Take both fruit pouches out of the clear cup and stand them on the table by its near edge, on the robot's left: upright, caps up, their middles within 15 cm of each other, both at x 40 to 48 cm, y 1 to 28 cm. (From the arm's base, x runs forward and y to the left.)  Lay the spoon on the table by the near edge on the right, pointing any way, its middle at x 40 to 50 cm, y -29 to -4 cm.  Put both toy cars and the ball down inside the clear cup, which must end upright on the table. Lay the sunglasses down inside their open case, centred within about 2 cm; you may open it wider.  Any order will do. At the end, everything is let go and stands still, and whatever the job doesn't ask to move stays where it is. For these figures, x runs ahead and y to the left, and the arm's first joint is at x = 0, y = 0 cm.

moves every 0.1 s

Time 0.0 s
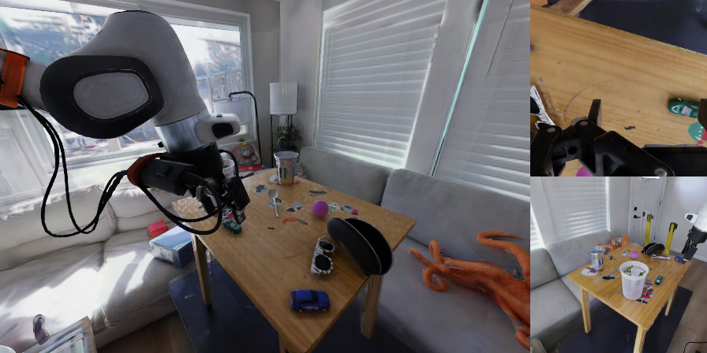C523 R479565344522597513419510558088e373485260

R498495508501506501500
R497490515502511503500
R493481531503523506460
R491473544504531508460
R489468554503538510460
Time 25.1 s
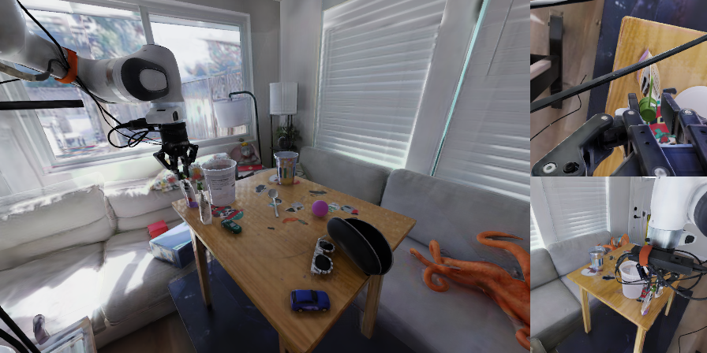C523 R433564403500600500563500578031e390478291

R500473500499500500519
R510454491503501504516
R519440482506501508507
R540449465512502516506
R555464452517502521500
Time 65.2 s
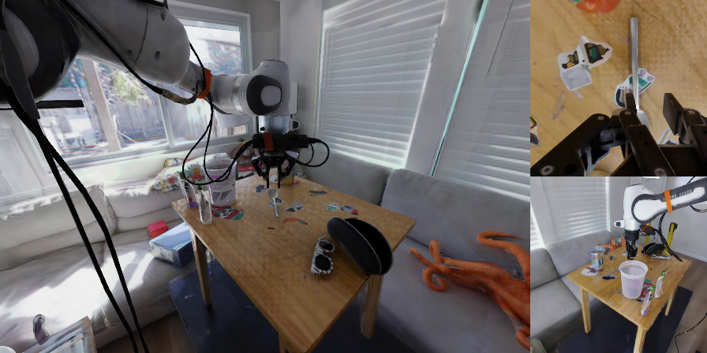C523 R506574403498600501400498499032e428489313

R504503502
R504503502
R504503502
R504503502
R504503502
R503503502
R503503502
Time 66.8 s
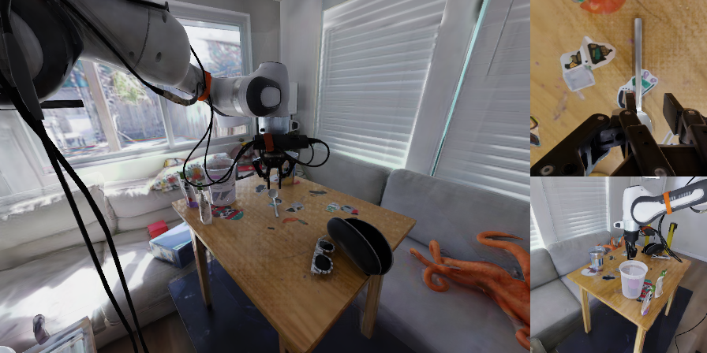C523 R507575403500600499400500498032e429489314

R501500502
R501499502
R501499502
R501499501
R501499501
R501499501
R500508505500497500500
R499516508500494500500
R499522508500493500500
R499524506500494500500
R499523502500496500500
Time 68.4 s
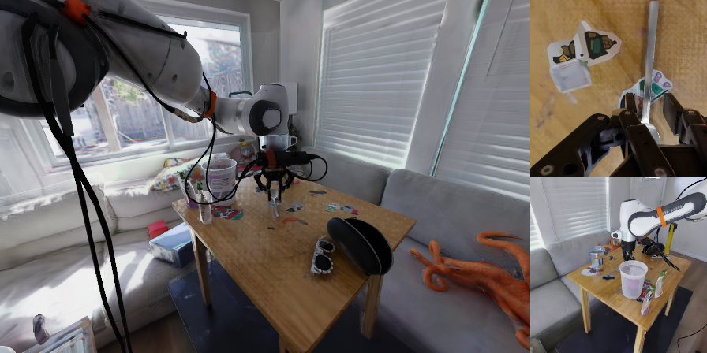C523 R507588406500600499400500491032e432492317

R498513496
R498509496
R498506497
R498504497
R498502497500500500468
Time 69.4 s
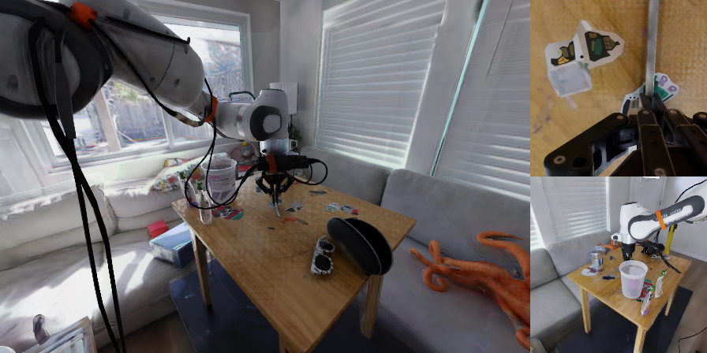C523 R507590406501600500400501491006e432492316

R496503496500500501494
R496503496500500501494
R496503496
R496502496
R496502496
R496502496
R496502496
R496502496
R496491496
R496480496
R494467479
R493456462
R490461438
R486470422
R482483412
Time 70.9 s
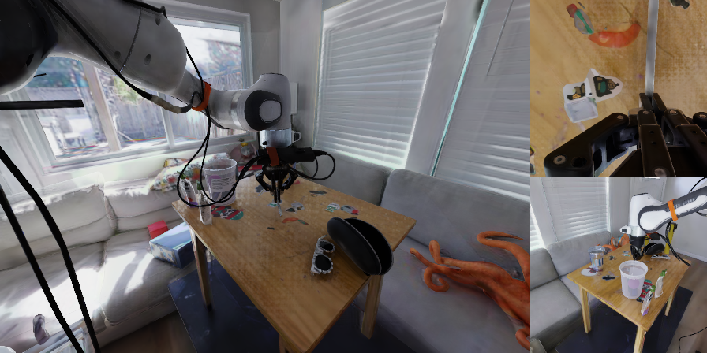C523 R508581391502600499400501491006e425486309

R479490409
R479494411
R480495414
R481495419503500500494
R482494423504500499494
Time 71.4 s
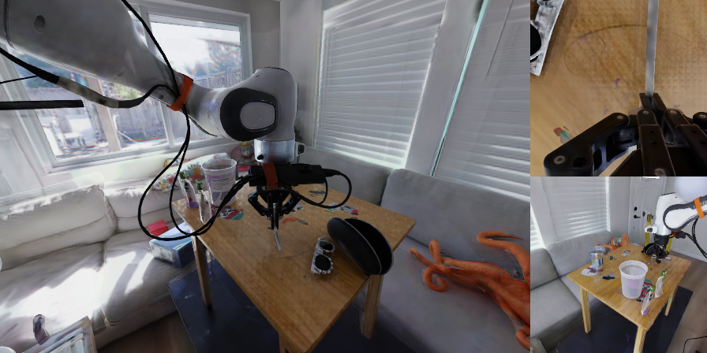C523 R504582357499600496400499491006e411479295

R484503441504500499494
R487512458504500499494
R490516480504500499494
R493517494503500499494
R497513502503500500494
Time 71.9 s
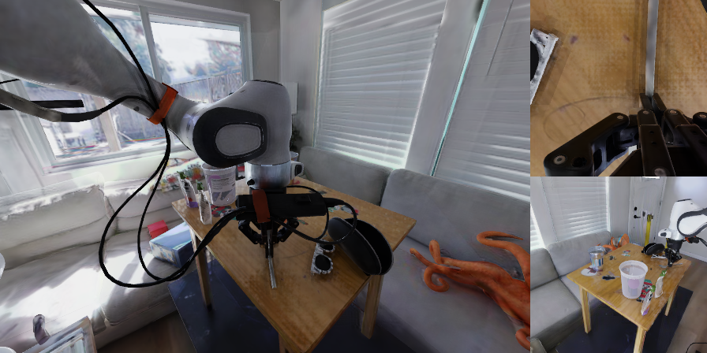C523 R501589342500600497400499491006e404478289

R499509504503500500494
R502503505503500500494
R503499506503500500494
R503499506
R502499506
R502499506
R502499506
R502499506
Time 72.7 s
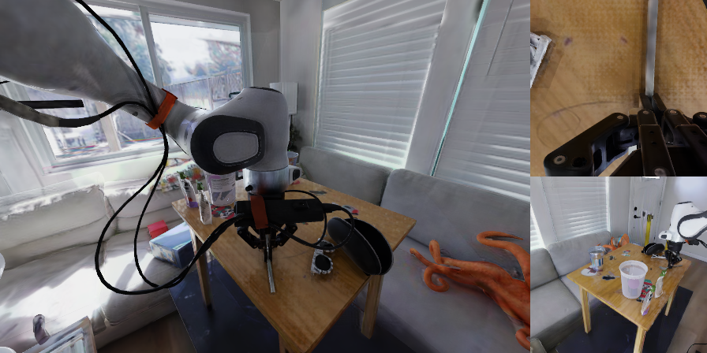C523 R500590342500600498400500491006e404478289

R502499506
R502499505
R503498503
R503498502
R503498501
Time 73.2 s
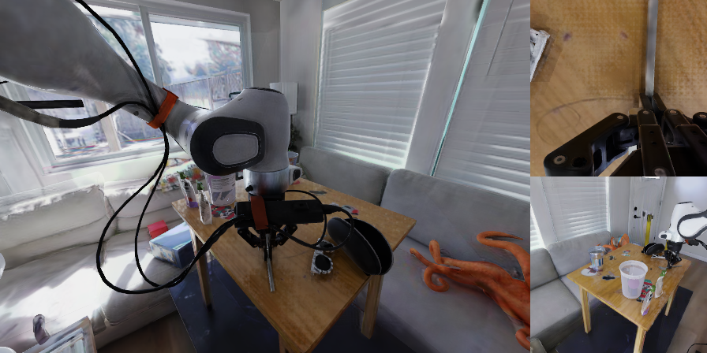C523 R500590343500600500400500491006e404478289

R502498501
R502498501
R502498501
R502498501
R502498501
R502498501
R502498501
R502498501
R502498501
R501499501
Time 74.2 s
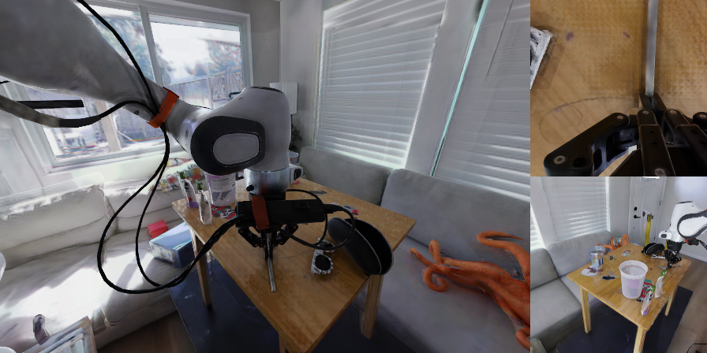C523 R501590343500600500400500491006e404478289

hold
hold
hold
hold
R500500500500500500524
R500499500500500500524
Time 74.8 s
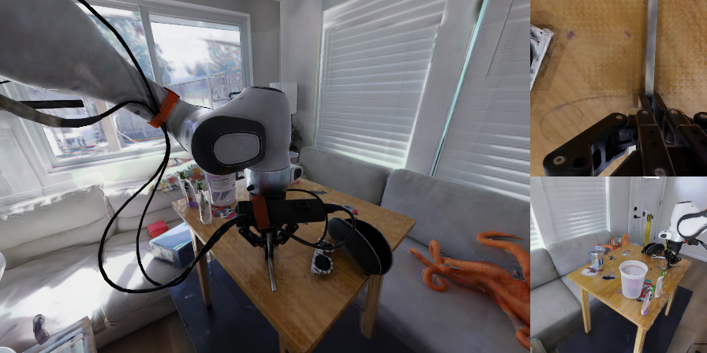C523 R501590343500600500400500491012e404478290

R500487500500500500523
R500475500500500500513
R514458500499498501500
R526445500499497503500
R546443500498494504484
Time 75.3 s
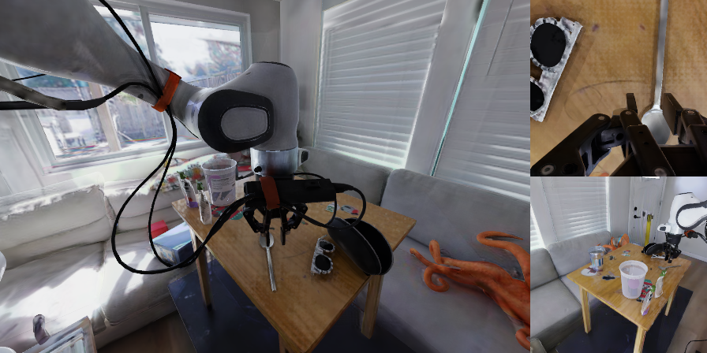C523 R506579345501600501401501489029e406478290

R563450500498493505484
R577463502498492506487
R585473504497491508500
R588480506497491508500
R588482508497491508500
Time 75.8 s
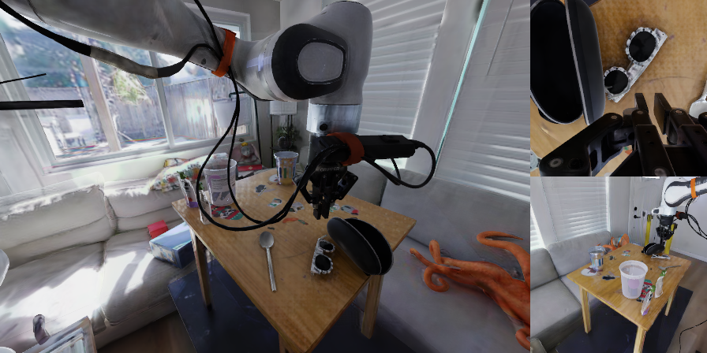C523 R532564345497600500403497478014e424484297

R580488508497492508500
R572492508497493507500
R552500507498495505500
R535506506498497503500
R518505504
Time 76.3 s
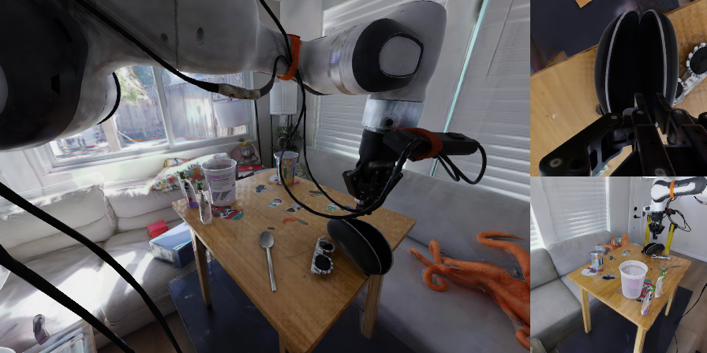C523 R553564347491600498405491471014e447498305

R507500502
R501495501
R498493500
R497494499
R497496499
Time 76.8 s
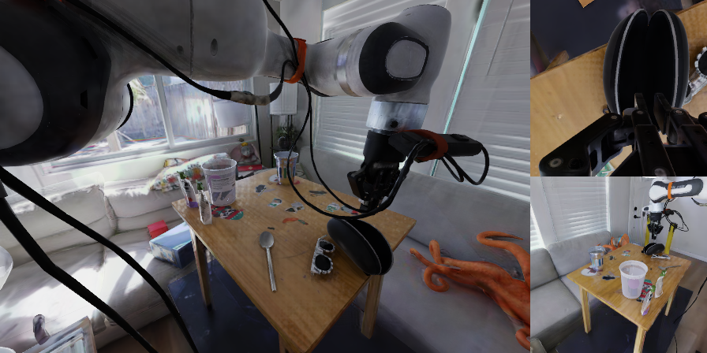C523 R555565347491600498405491470014e450500306

R497497499
R498497499
R498498499
R498498499
R498498499
R498498499
R498499499
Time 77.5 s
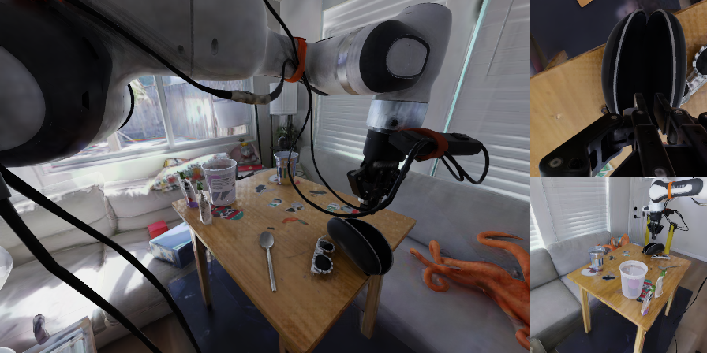C523 R555564347490600498405490470014e450500306

R498499499
R498499500
hold
hold
hold
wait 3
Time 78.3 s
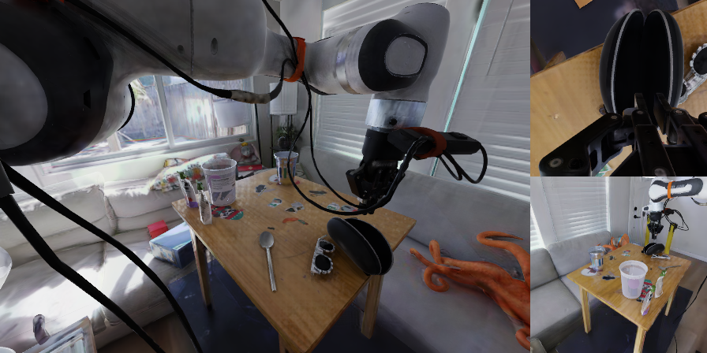C523 R554564347490599497405489470014e450500306

hold
hold
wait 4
R499509498
R498518497500502500500
R498528496
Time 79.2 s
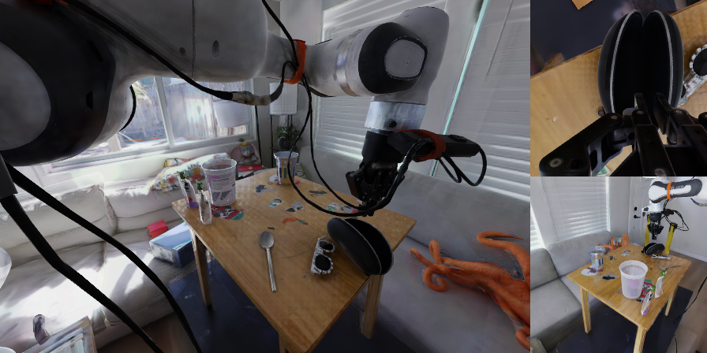C523 R554566347489599496405488470014e450501307

R498534497
R498534498
R497531499
R496525499
R496521499
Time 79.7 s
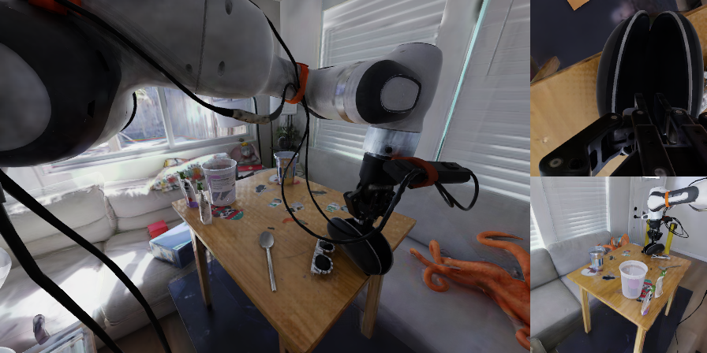C523 R554577346488599496405487471014e450501307

R496513500501501498500
R497507500501501498500
R497502500501501497540
R498501500501501497540
R498501500501501497537
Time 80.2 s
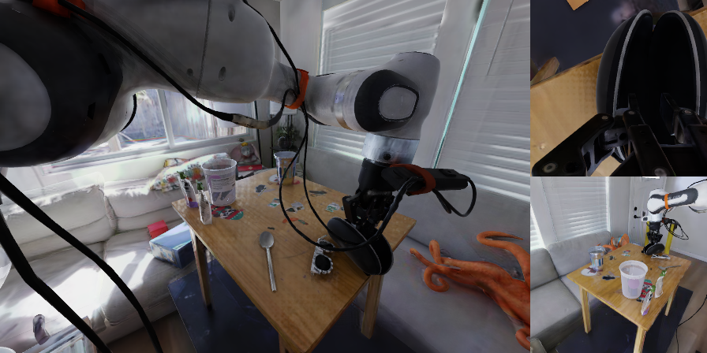C523 R554579346488599496405487471031e450501307

R497500500501501498528
R497500500501501498520
R497500500501501498511
R497500500
R497500500
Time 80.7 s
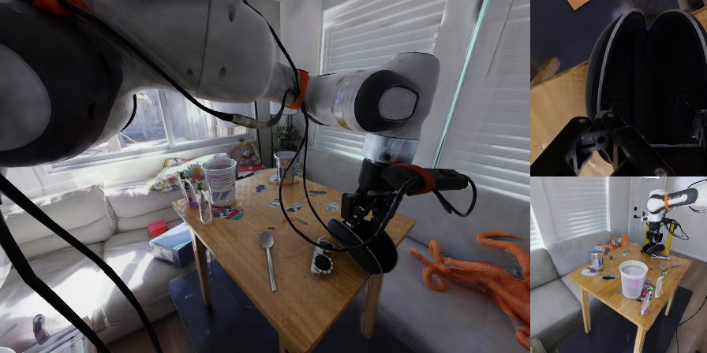C523 R554579346488599496405488471055e450501307

R496500500
R495500499
R495500499
R496500500
R498501500
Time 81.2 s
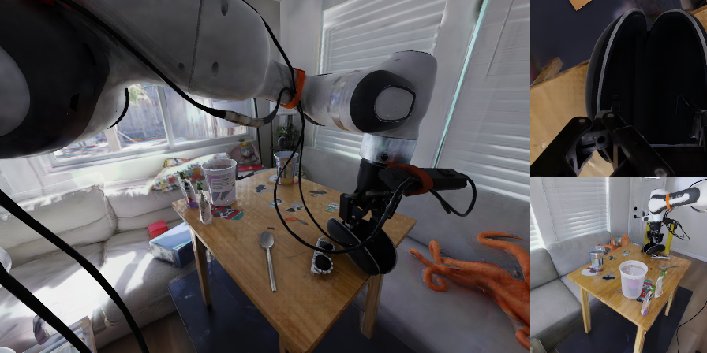C523 R553579346490599496405489472055e448499306

R499501501
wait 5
R501490502
R502479502
R497460498502506498500
R491445494504512497500
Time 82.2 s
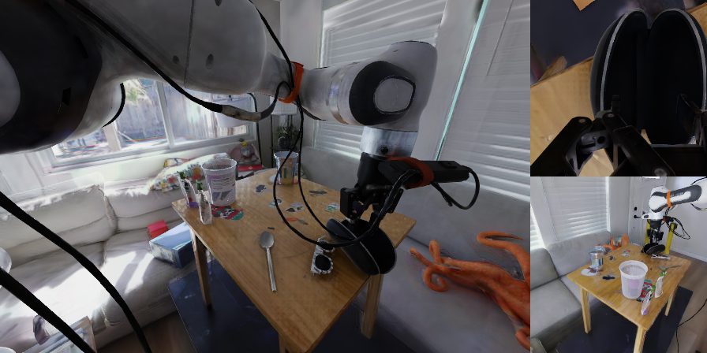C523 R554574346492600498404492474055e446497305

R476451485507522495505
R463464476510529494505
R452486469513534494500
R445503466514536494500
R442515466515536495500
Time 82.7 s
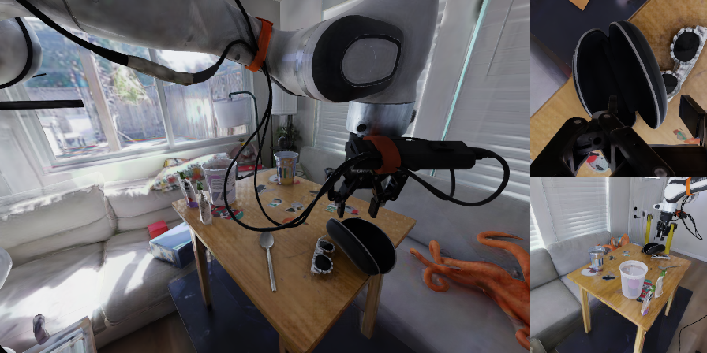C523 R544563340503599512401502511060e428485296

R441520467516535496500
R447522472515530497500
R454522476514526497500
R468520484510518498500
R480518491506511498500
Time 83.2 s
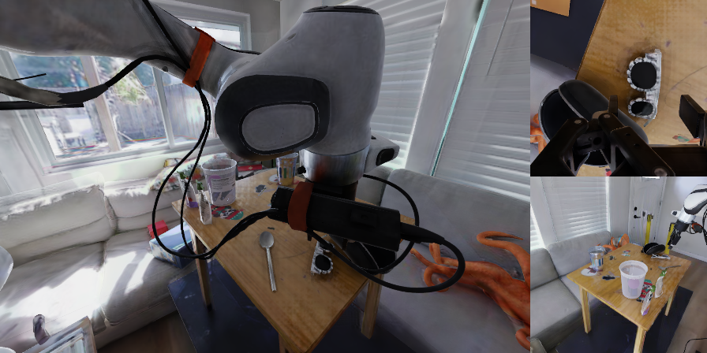C523 R528572331513596525410500545060e408478287

R491510496503506499500
R498504499502503499500
R502499501
R503496501
R504495501
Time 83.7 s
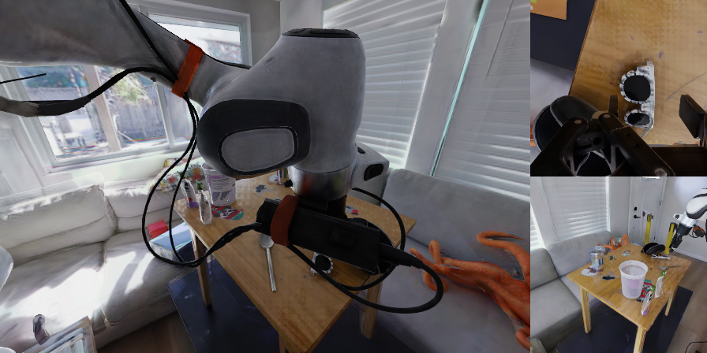C523 R526574330514595527412500548060e405478286

R504495501
R504495501
R504495501
R504495501
R504496501
R503497501
R503498500
R503498500
R503499500
R503499500
R503499500
R503499500
R503499500
R503499500
R503499500
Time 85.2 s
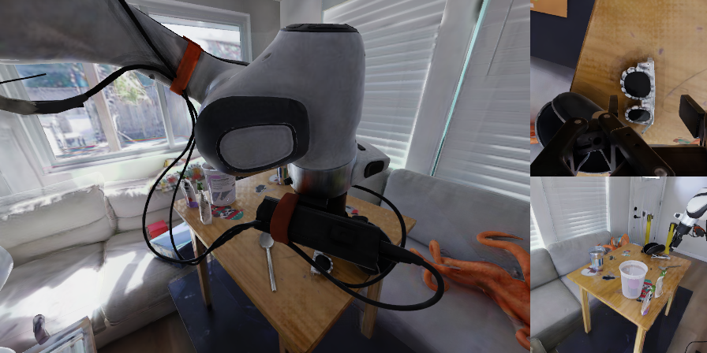C523 R526573331515595527413500549060e405478286

R503499500
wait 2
R501502500
R500502499
R500502499
R503513503
R505524506
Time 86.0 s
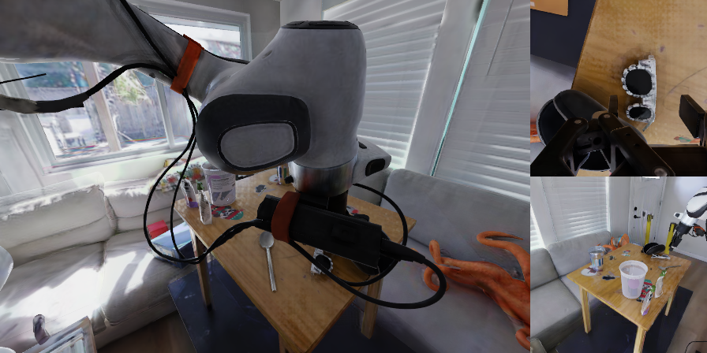C523 R527573331515595527413500549060e406478286

R506535508
R507542510499498500500
R505540510
R503535510
R502527508
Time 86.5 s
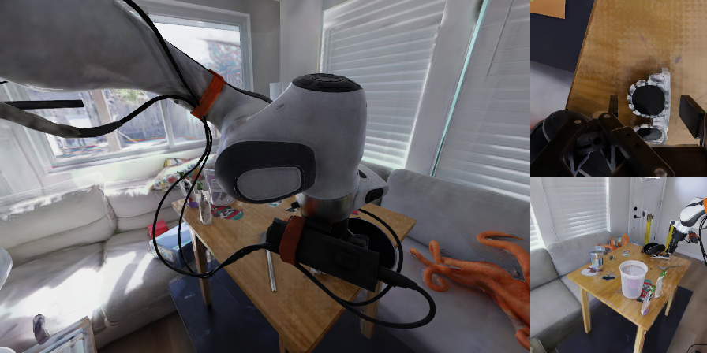C523 R529585333515595527413499549060e412479289

R501522507
R500517506
R499513505
R498510505
R498509505
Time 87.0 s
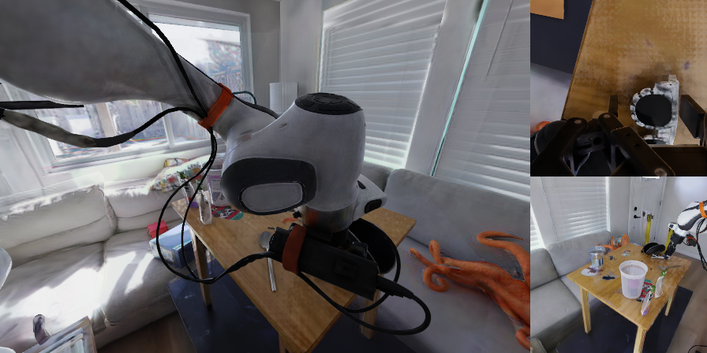C523 R530589334515595527413499549060e415480290

R498507504500498499460
R497506504500498499460
R497505503500498499460
R497505503500498499460
R497505503500497499460
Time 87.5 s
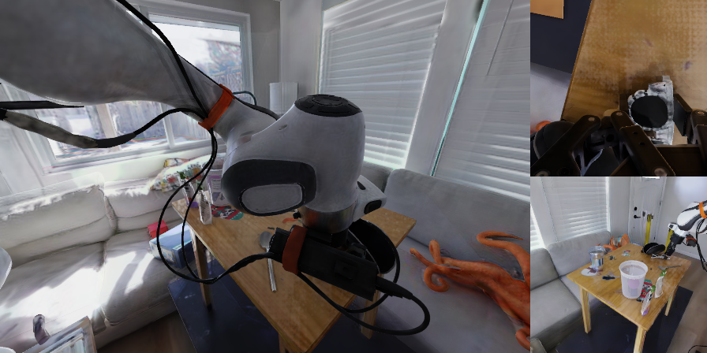C523 R530590334515595527413499549044e415480290

R497505503500497499460
R497505503500498500460
R497505503
R497505503
R497505503
R497505503
R497505502
R498505502
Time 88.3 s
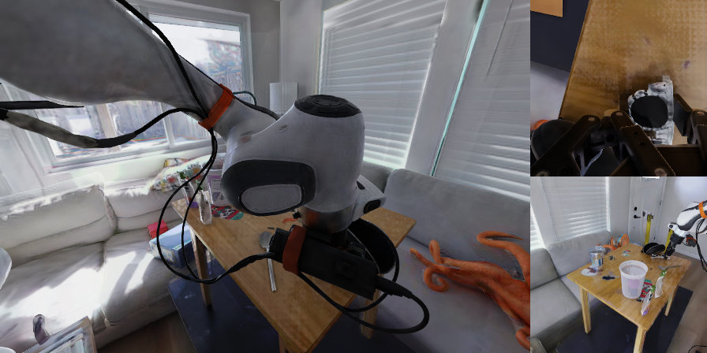C523 R530590335515595528412499548044e415480290

R498505501
R498505501
R498505501
R498505501
R498505500
R490496498
R482488496
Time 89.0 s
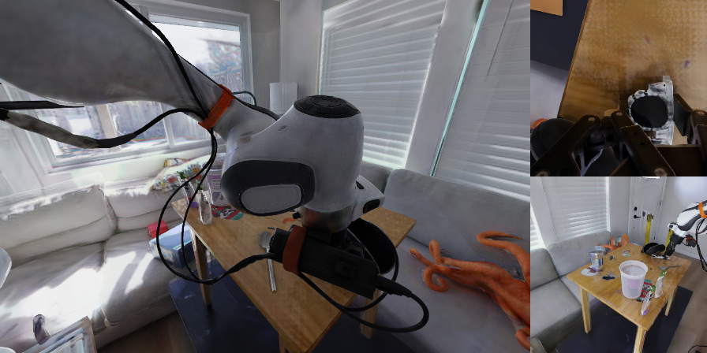C523 R530590335515595528412500548044e414479290

R473467493498496501490
R464447491496493501490
R477425491492484502490
R492411491489478503490
R525422496487472505490
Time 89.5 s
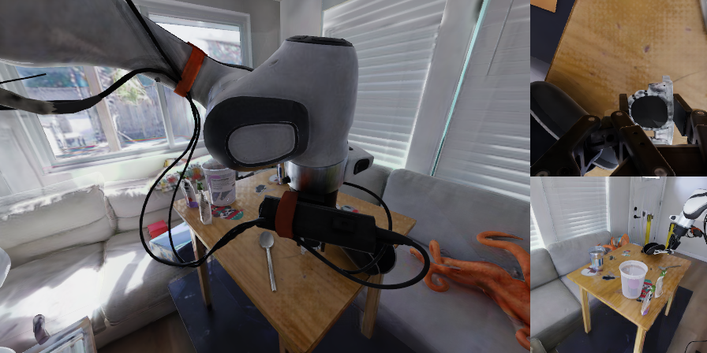C523 R523572336508596525405499532044e409479288

R553440500486468506490
R575468502486469508490
R589491504486470509490
R587506503487474509490
R582508501489477508490
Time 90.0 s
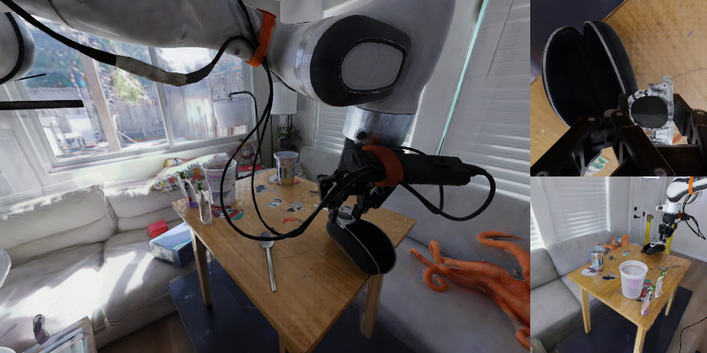C523 R541566340491598515401491494043e431486297

R568499498491483504490
R553490493493488502490
R534484489494493500490
R519483486494497500490
R511484484495499500490
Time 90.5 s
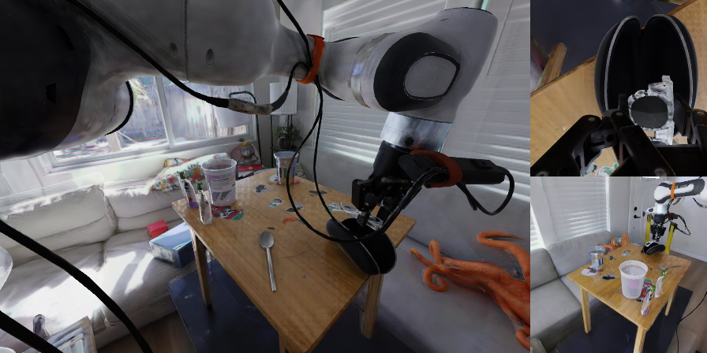C523 R556568343486599510403489481043e450500304

R506485484495500500490
R504486483495501500490
R503487483495501500490
R503488483495501500490
R503489483495501500490
R503489483495501500490
R503489483495501500490
R503488483495501500490
